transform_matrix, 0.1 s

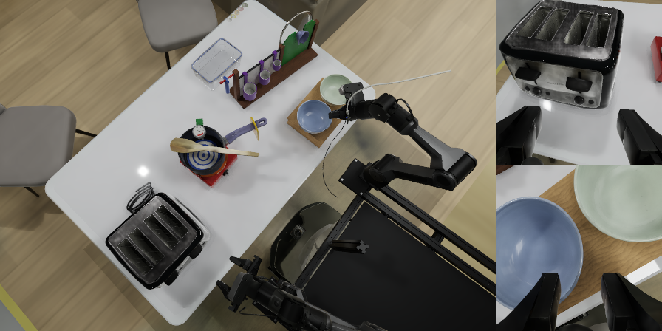R 252 -320 189, 42 -6 -90, -52 -83 -19, 30. L 204 334 240, 82 21 -53, 20 -98 -9, 60. Camera 216 227 1154, 16 -19 -97, -77 -64 0
right matrix: 0.740 -0.522 0.425 0.252 -0.551 -0.832 -0.062 -0.320 0.386 -0.188 -0.903 0.189; gripper: 0.030
left matrix: 0.531 0.196 0.824 0.204 0.032 -0.977 0.212 0.334 0.847 -0.086 -0.525 0.240; gripper: 0.060

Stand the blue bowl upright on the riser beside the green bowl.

right matrix: 0.764 -0.384 0.518 0.240 -0.402 -0.912 -0.082 -0.316 0.504 -0.146 -0.851 0.204
left matrix: 0.531 0.196 0.824 0.204 0.032 -0.977 0.212 0.335 0.847 -0.087 -0.525 0.240
